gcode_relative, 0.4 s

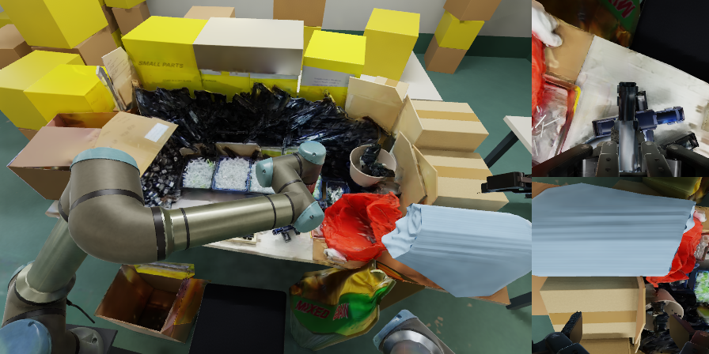R 375 -533 429, 49 2 -87, 1 100 2, 88. L 471 -106 75, -12 8 -99, -31 95 11, 18. Camera 0 -55 864, 64 7 -77, 10 -99 0

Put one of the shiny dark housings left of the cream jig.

T2 G91 G1 X21.3 Y45.7 Z-3.2 A0.2 B-1.4 C9.6 S0.5
